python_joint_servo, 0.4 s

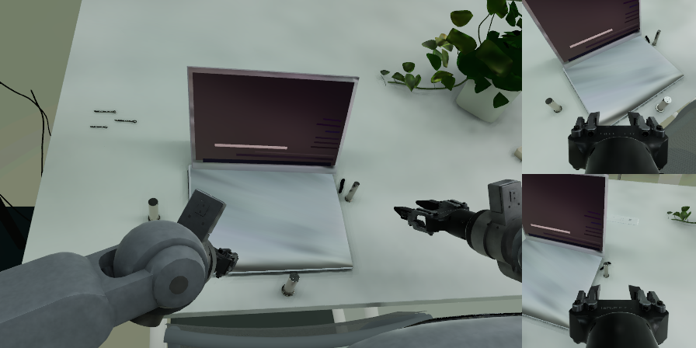R joints -84 34 22 126 62 -41 21, 439 -254 148, 70 19 -69, 26 -97 -1, 51. L joints 46 -21 24 -138 -90 41 -46, 355 129 153, 50 -29 -82, -54 -84 -3, 52. Camera -3 197 847, 58 -18 -79, -10 -98 15
right.servo_j([-1.472, 0.601, 0.391, 2.205, 1.078, -0.723, 0.374])
right.gripper.move(0.051)
left.servo_j([0.801, -0.360, 0.421, -2.406, -1.569, 0.720, -0.805])
left.gripper.move(0.052)

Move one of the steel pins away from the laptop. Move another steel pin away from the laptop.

right.servo_j([-1.136, 0.590, 0.065, 2.089, 1.216, -0.727, 0.514])
right.gripper.move(0.050)
left.servo_j([0.376, -0.569, 0.855, -2.334, -1.771, 0.724, -1.002])
left.gripper.move(0.051)
